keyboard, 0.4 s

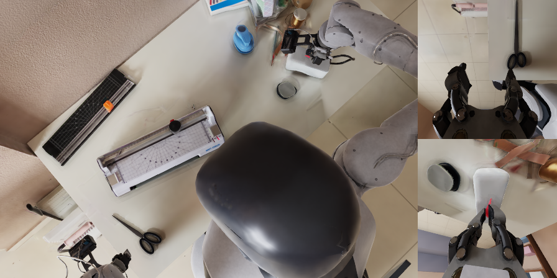R 332 1200 491, -7 100 2, 24 0 97, 5. L -267 1192 -140, -11 99 13, 74 0 67, 78. Camera 1282, 0 98 18, 100 0 0

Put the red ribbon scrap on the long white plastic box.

R> w1 z18 L> z2
